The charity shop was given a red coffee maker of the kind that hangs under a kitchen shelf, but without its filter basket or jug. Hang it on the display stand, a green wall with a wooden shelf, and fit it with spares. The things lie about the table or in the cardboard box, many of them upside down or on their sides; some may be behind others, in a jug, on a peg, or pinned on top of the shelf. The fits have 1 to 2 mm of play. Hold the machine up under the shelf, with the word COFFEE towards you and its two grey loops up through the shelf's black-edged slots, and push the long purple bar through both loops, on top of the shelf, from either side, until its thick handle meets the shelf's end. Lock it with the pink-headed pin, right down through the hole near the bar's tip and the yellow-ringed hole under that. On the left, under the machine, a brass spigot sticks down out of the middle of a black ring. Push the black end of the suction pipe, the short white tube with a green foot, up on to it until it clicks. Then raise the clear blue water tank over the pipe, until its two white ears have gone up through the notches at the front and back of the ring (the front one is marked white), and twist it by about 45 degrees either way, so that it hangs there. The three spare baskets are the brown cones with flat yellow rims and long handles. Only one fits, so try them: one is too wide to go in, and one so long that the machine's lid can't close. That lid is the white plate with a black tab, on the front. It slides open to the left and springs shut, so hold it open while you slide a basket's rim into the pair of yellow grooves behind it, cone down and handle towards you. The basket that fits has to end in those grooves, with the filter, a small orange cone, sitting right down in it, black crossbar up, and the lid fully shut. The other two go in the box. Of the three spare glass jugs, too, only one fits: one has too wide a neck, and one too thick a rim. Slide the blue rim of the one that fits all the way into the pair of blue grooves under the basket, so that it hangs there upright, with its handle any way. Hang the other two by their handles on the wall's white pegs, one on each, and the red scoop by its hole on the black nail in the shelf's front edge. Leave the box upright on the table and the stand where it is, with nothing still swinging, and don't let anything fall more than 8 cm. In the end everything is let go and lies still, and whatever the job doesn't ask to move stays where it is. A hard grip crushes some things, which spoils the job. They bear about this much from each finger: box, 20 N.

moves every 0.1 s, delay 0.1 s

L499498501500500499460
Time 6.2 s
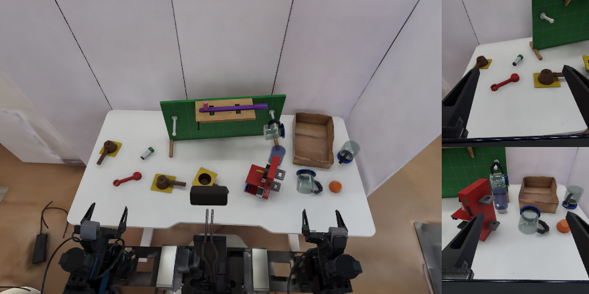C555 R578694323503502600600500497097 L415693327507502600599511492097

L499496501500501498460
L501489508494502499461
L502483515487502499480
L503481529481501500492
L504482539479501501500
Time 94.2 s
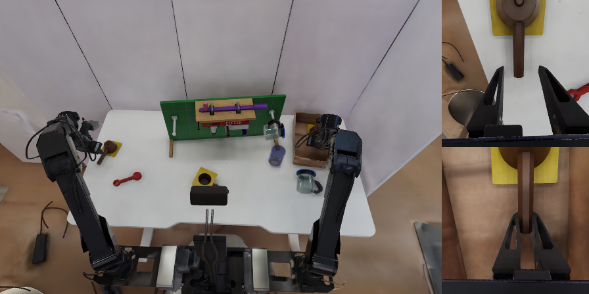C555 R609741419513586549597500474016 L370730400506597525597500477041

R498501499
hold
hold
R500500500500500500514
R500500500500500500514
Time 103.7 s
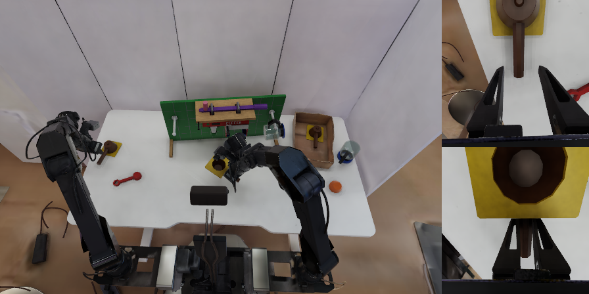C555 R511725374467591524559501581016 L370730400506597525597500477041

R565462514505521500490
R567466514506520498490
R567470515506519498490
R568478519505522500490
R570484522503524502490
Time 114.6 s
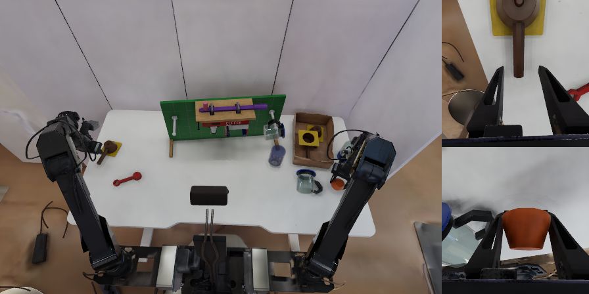C555 R619740366489599488587504451050 L370730400506597525597500477041

R500497501
R500497501
R500497501
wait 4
R496497501501499500490
R491494502502498500490
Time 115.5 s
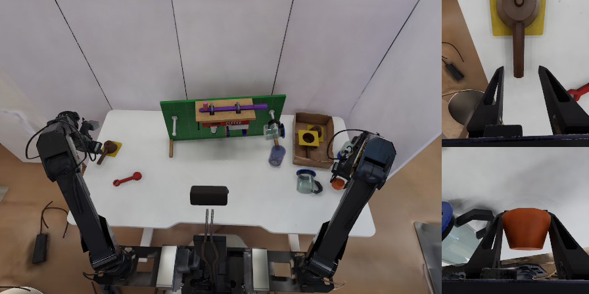C555 R619739367489599489587504451050 L370730400506597525597500477041

R474483504506494500490
R458474506510490500490
R442466505514485501490
R435464504517482502490
R431467504521477506490
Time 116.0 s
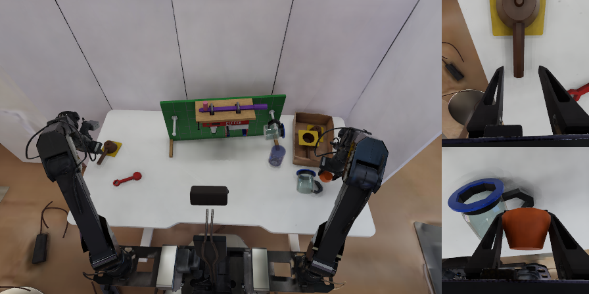C555 R601727371490599504593511466050 L370730400506597525597500477041

R430472507523473509490
R431482511525469511490
R431490515526466513490
R430500506523467514490
R427509497520468514490
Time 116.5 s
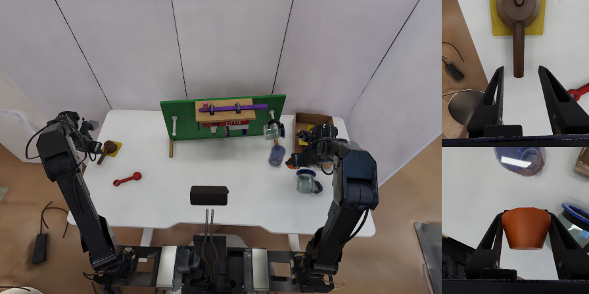C555 R566715378460585536591531528050 L370730400506597525597500477041

R427513482515471513490
R429514473511473512490
R429512468509474512490
R429511469508475512490
R428510478508475513490
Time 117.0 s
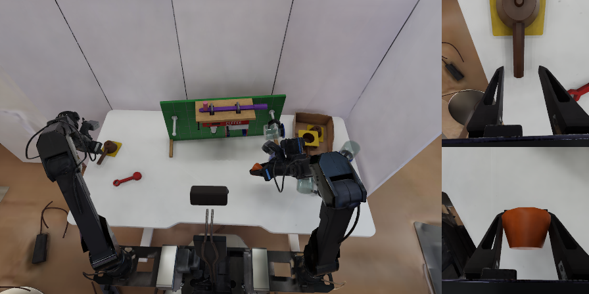C555 R529718371426561528557534575050 L370730400506597525597500477041

R426509488509474513490
R427512501511475513490
R427513513514477514490
R431521519515479514490
R435528521515480514490
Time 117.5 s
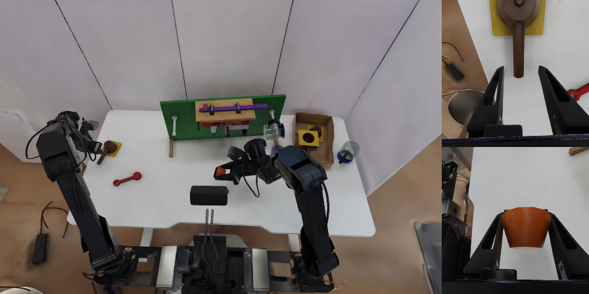C555 R493721371407537502512524596050 L370730400506597525597500477041

R448531517513483512490
R460531513511487510490
R476522507507492506490
R487514504504496503490
R495505502502498502490
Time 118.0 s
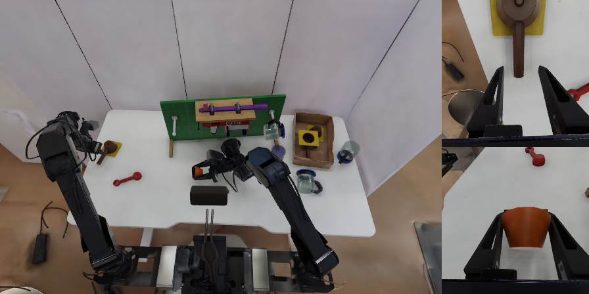C555 R472733377404522485486506599050 L370730400506597525597500477041

R498501501
hold
hold
hold
R500506500499499499490
R501510500
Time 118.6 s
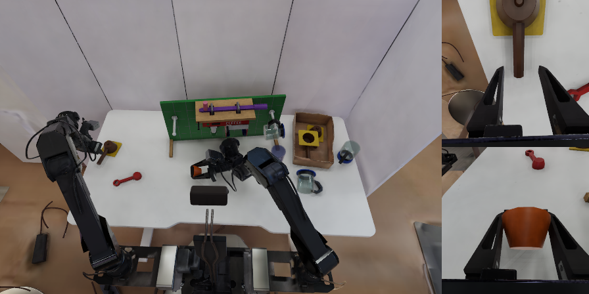C555 R471732377403521484485503599050 L370730400506597525597500477041

R502517500497498499490
R502521500496497499490
R501521500496497499490
R502517501496498499490
R502512501498498499490
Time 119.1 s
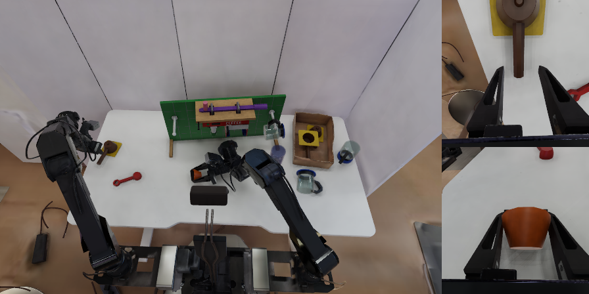C555 R471739376405521478480508598050 L370730400506597525597500477041

R502509502
R501505502
R502503501
R502502501
R502502501
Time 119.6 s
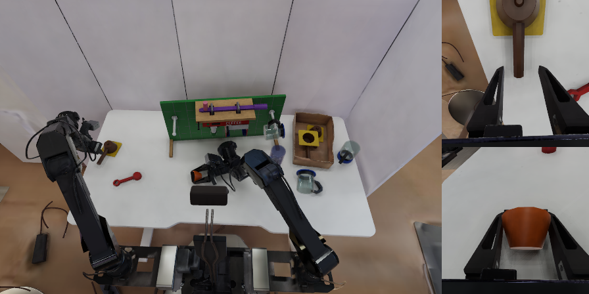C555 R471742377405521477478509597050 L370730400506597525597500477041

R502502501
R501502501
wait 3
R501500500499500500514
R501501500499500500514
R500501500500500500511
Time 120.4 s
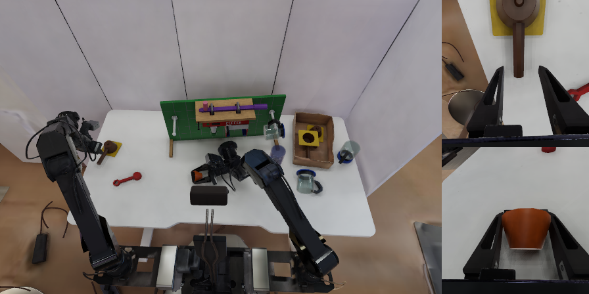C555 R471742377405521477478509597056 L370730400506597525597500477041

hold
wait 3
R503498500
R506498501
R514496503
R520495505
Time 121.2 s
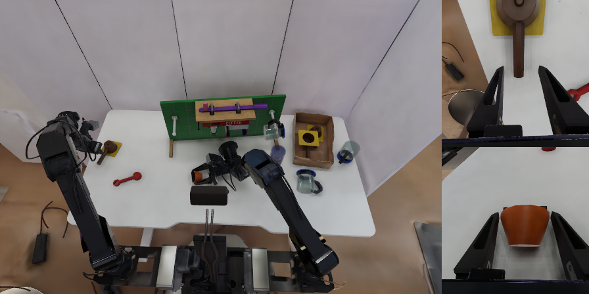C555 R473743377405521476478509597062 L370730400506597525597500477041

R524493507
R525492508
R518494506
R511496504
R505498500
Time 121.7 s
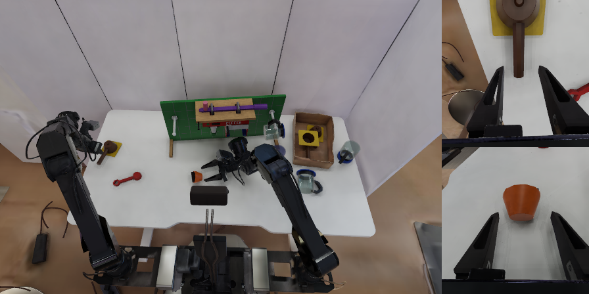C555 R483740380405521477479509597062 L370730400506597525597500477041

R502499499
R501499499
hold
R500499499
R500498499
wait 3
